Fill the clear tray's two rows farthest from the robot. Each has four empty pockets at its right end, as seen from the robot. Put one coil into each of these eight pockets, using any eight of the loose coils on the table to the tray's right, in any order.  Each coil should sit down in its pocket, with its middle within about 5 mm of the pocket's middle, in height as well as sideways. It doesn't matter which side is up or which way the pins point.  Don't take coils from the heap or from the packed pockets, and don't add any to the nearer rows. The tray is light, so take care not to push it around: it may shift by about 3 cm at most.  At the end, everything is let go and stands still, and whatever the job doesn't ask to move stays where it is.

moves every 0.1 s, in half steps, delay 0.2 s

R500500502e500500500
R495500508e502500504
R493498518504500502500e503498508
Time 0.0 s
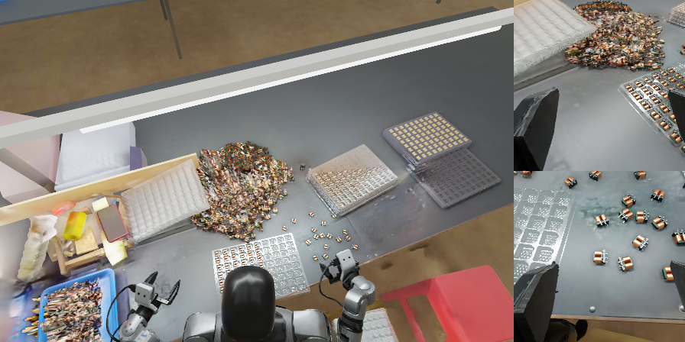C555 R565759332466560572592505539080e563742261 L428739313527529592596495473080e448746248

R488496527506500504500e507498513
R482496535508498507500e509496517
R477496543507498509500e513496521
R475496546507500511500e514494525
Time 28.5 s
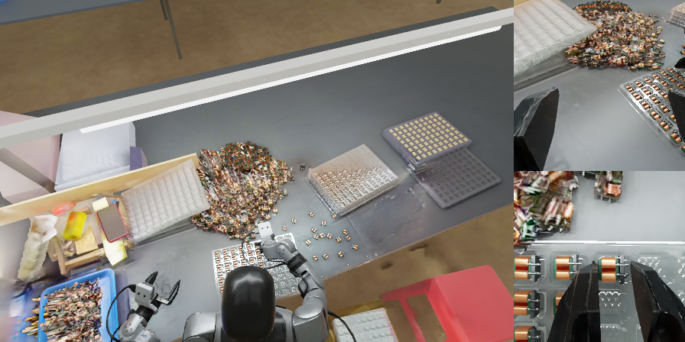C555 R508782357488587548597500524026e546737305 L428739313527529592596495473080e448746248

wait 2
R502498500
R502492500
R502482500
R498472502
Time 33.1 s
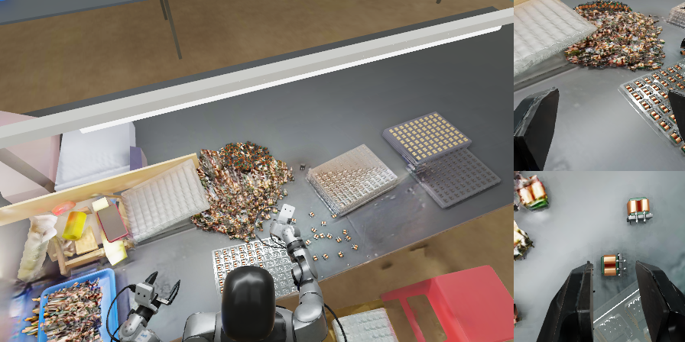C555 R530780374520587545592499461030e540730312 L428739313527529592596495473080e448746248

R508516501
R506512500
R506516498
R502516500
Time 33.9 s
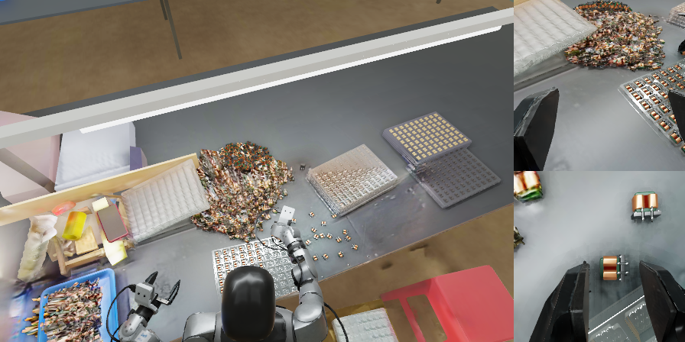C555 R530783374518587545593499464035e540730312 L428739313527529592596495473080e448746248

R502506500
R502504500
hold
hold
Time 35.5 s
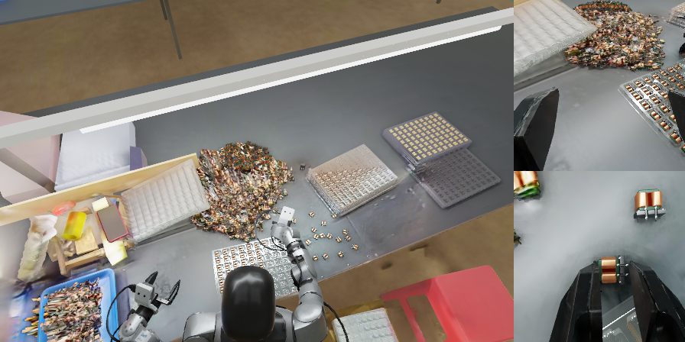C555 R530785375518587546594499465020e540730312 L428739313527529592596495473080e448746248

R496466494498492502490
R491462487498482502490
R478464472498472502490
R465466460500466504490
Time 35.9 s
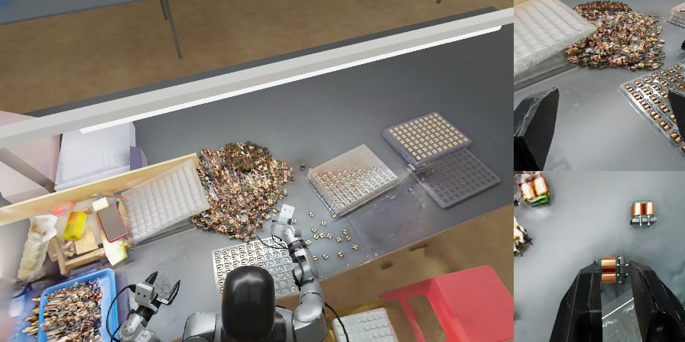C555 R530780374517587547595498468020e542730312 L428739313527529592596495473080e448746248

R453474451500460504490
R453480453502460504490
R466490466500472504490
R474502470500474502490
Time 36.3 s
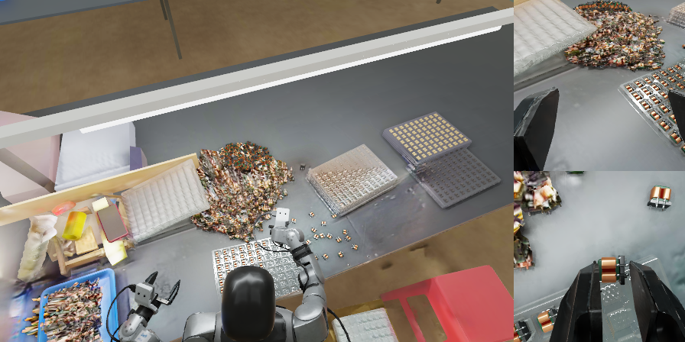C555 R524775367507587548599499488020e546733309 L428739313527529592596495473080e448746248

R478510472500474502490
R480514471498474502490
R487508481500484500490
R493512487500486500490
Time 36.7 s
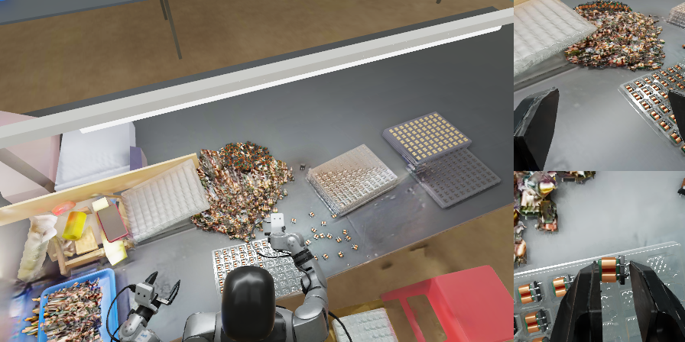C555 R519775362498587549600500505020e548735306 L428739313527529592596495473080e448746248

R497514490500486500490
R497516490498484500490
R497516490498484502490
R499518492498488502490
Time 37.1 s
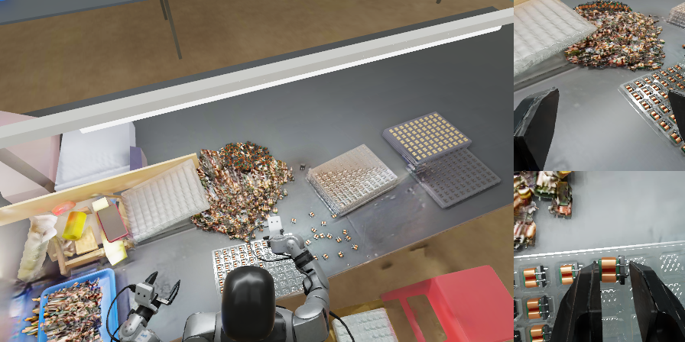C555 R516777360493587549599500515020e549735305 L428739313527529592596495473080e448746248

R500518494498490500490
R500514494498494500490
R506512496
R506506498
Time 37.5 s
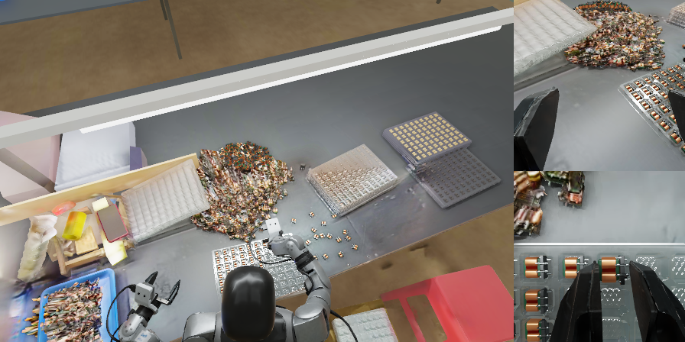C555 R515779359488587548597500524020e550735305 L428739313527529592596495473080e448746248

R506504498
R506504498
R506504498
R506504498
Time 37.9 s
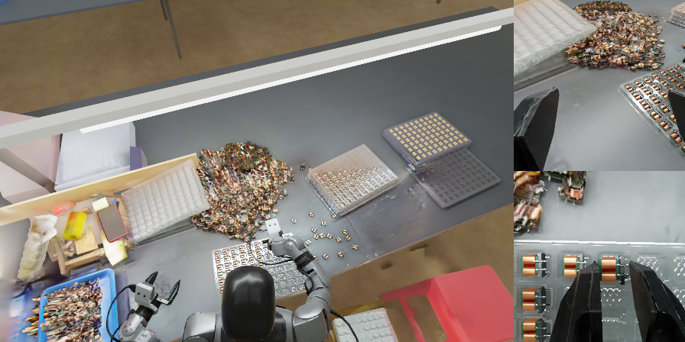C555 R515780359488587548597499525020e551735305 L428739313527529592596495473080e448746248

R506504498
R506502498
R504502500
hold
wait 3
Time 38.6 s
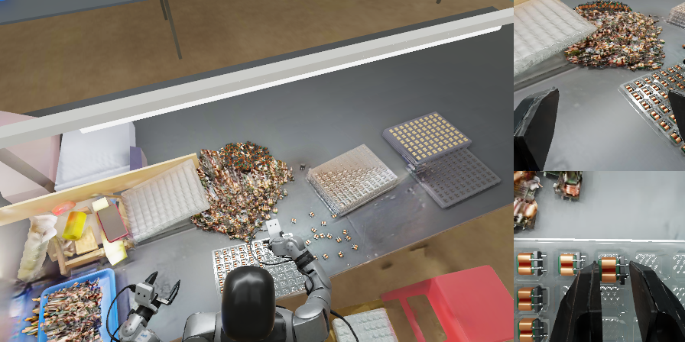C555 R516781358489587547597499524020e551735305 L428739313527529592596495473080e448746248

R502500502
R502502502
R502506502
R502508502
R502510500
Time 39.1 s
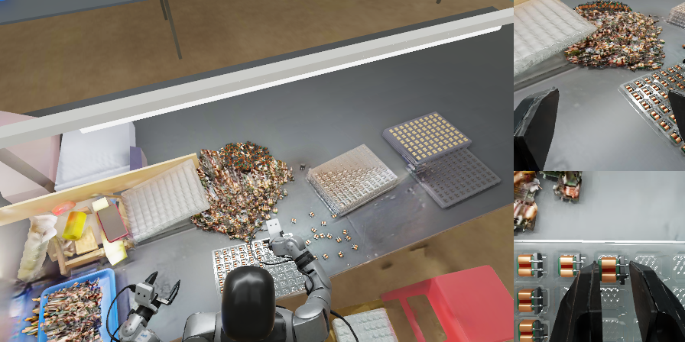C555 R516781359488587547597500524020e551735305 L428739313527529592596495473080e448746248

R500512498
R500510498
R498508498
R498506496
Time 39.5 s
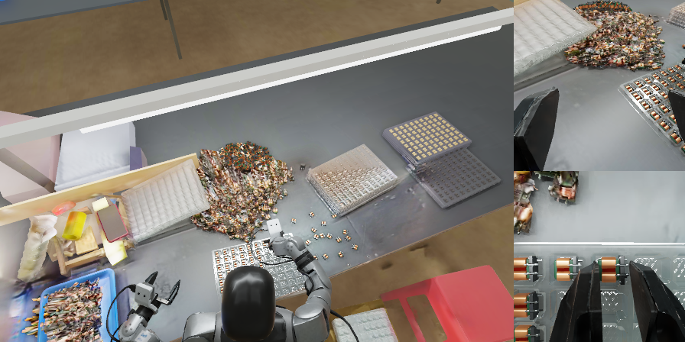C555 R516782359488587548597500523020e551735305 L428739313527529592596495473080e448746248

R498504496
R496504496
R498504496
R498502496
R496502496
R496504496
R498502496
R498504496
R496502496
R498502496
R498504496
R496504496
R498502498
R498502496
R498504496
R498502496
R498502496
R498504496
R498504496
R498502496
R498502496
R498504496
R498504498
R498502498
R496502496
R494500496
R496500496
R494500496
R494500496500498502514
